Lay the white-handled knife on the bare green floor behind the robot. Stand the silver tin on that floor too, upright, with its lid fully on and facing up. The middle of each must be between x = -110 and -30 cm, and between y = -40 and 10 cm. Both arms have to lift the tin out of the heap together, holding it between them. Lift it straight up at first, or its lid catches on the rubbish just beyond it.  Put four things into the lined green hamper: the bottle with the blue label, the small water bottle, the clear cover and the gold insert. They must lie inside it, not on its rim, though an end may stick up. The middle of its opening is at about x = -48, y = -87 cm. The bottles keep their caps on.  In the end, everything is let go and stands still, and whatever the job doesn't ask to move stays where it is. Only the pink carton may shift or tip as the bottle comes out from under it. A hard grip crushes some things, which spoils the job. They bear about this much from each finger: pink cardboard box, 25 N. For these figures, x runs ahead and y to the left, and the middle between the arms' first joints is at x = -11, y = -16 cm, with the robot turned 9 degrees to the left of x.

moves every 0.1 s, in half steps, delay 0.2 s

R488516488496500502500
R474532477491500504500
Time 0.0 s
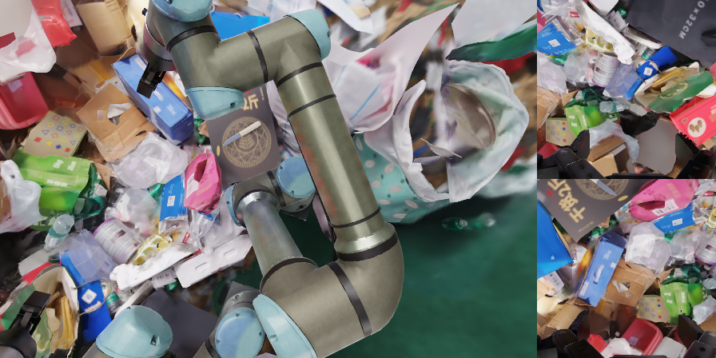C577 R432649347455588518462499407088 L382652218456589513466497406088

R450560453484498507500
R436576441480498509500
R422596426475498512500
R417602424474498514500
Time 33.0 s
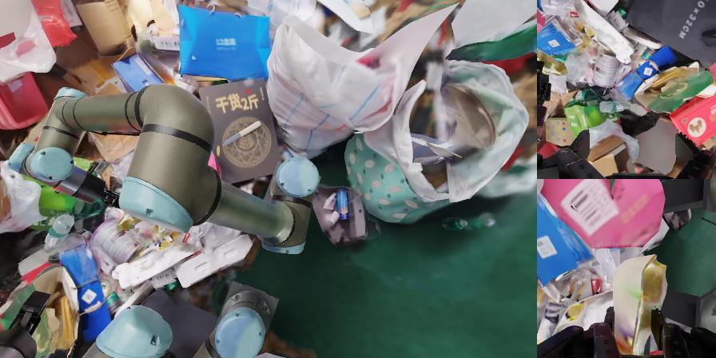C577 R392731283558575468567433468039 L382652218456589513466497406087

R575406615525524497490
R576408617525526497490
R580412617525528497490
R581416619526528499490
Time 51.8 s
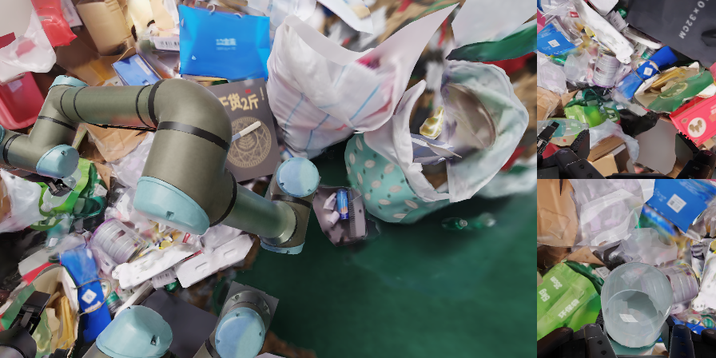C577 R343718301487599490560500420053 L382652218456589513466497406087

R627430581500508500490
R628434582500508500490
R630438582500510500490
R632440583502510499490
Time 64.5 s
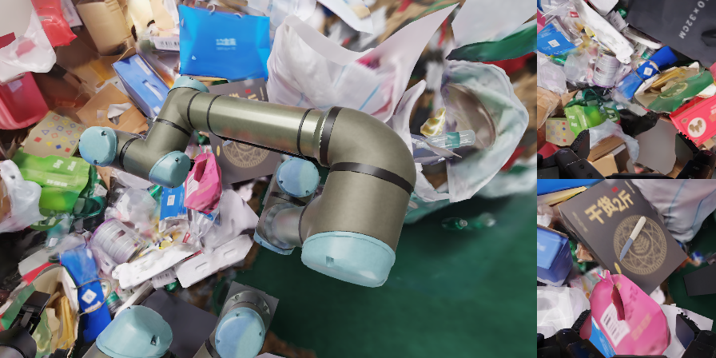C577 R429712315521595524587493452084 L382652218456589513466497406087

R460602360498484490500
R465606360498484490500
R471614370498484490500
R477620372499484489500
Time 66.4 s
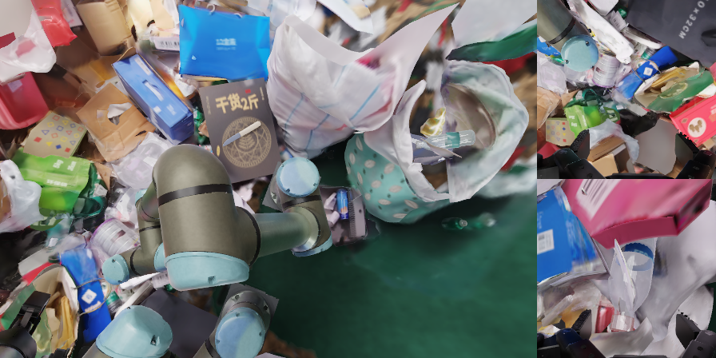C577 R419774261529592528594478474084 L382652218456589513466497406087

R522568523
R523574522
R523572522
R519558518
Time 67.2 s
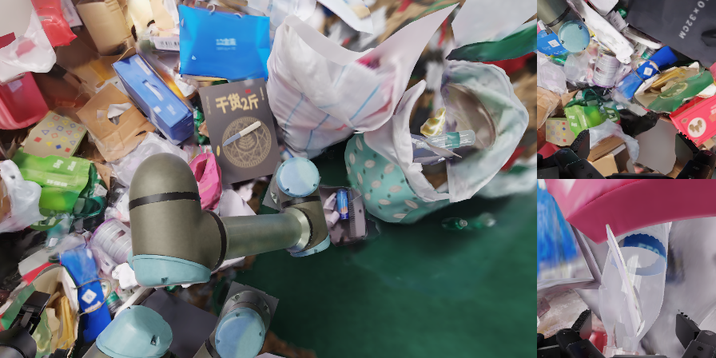C577 R425795267529591528594478474084 L382652218456589513466497406087

R503510503500502500460
R501504502500500500460
R500502500498500501460
R500502500499500498460
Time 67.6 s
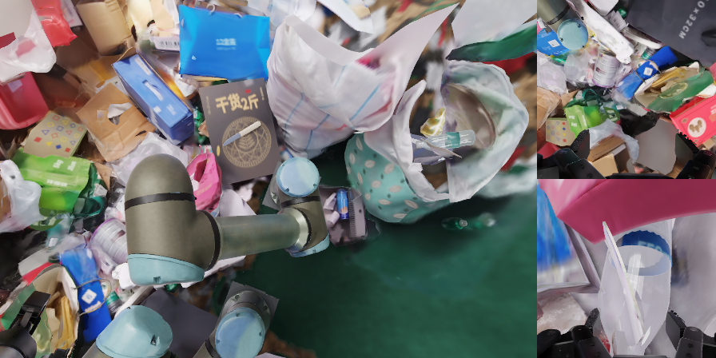C577 R426797268529591528594478474065 L382652218456589513466497406087

R500500500499500498460
R502500499499500498460
R503488503491500504490
R503476507484500507490
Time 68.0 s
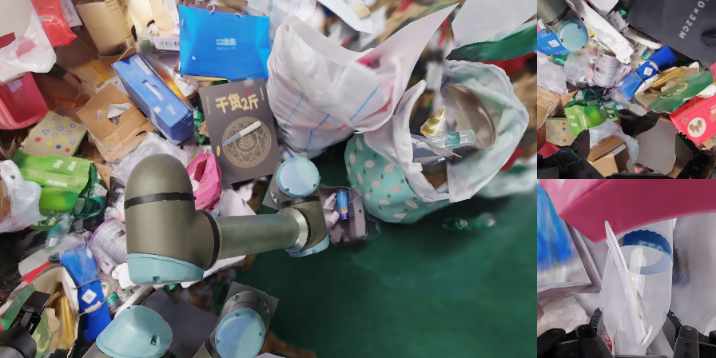C577 R426798268530591528594478474062 L382652218456589513466497406087

R504464509478500510490
R501462506477500513490
R496460500479500512490
R492460493479500512490
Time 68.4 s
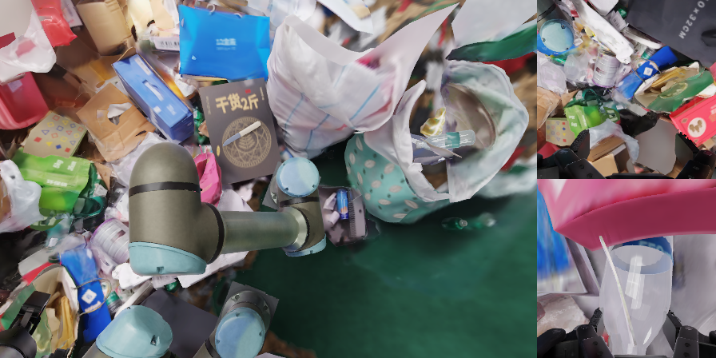C577 R427794269525595519595479476062 L382652218456589513466497406087

R482460471485500507490
R477462454491500504490
R469466437
R469468437
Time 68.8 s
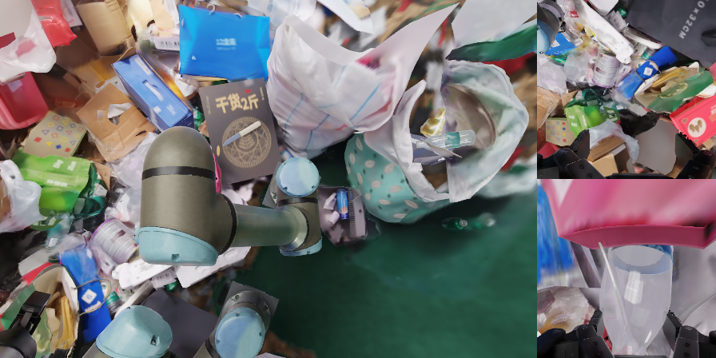C577 R426787266520598507596482478062 L382652218456589513466497406087

R468464435
R468460440
R465450448
R466444459
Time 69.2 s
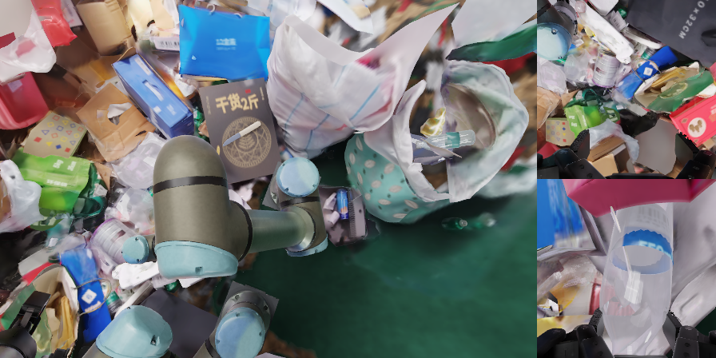C577 R421781255520598507596482478062 L382652218456589513466497406087

R466434474
R469430485
R470426496
R471424500
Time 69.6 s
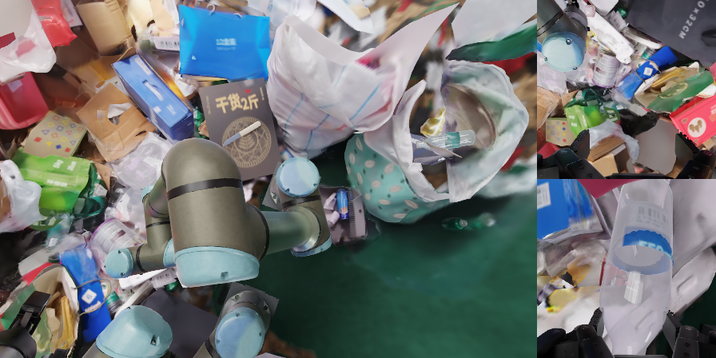C577 R415771248520598507596482478062 L382652218456589513466497406087

R472424506
R471424509
R476434511
R480444509
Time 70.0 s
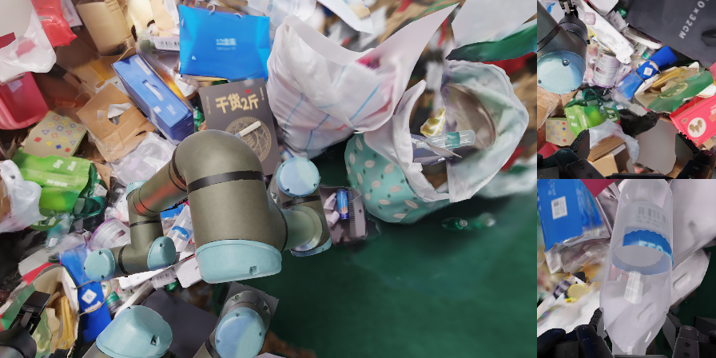C577 R411758248520598507596482478062 L382652218456589513466497406087

R489468505
R493484503
R496496502
R496496502
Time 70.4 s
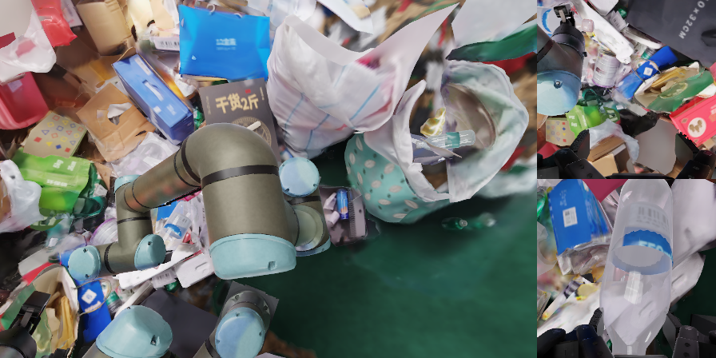C577 R408750249519598507596482478062 L382652218456589513466497406087

R498496501
hold
hold
hold
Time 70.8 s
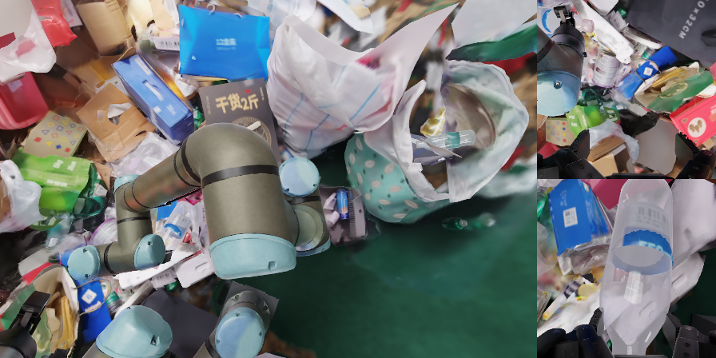C577 R408750250519598507596482479062 L382652218456589513466497406087

hold
hold
R500480515500504500490
R501462530
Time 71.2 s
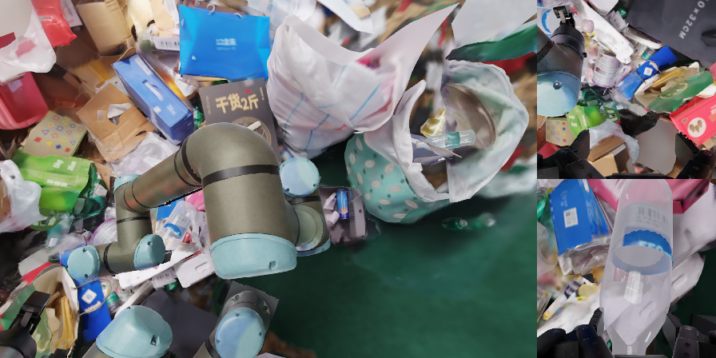C577 R408750250519598507596482479062 L382652218456589513466497406087

R506428561501512502490
R510412579503516503490
R518396602504524505490
R519396610505526502490
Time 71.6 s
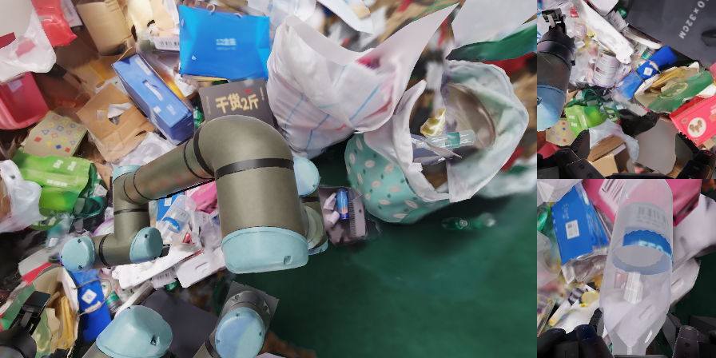C577 R408741256519598506595483474062 L382652218456589513466497406087

R525396618506532504490
R528398619506534504490
R531402622507536506490
R535406625504538505490
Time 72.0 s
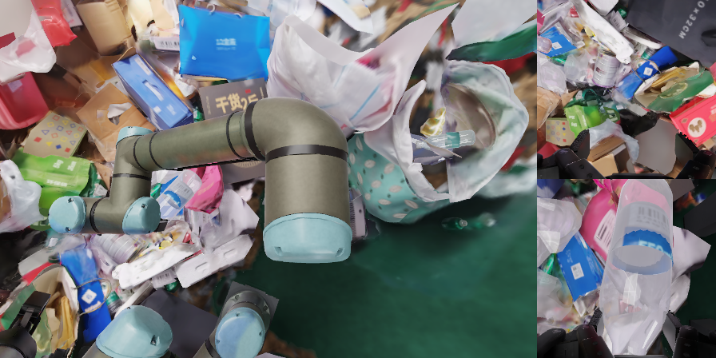C577 R412722276518598506590486458062 L382652218456589513466497406087

R538410628506540504490
R540412627506542504490
R547416626506542504490
R549418627507544506490
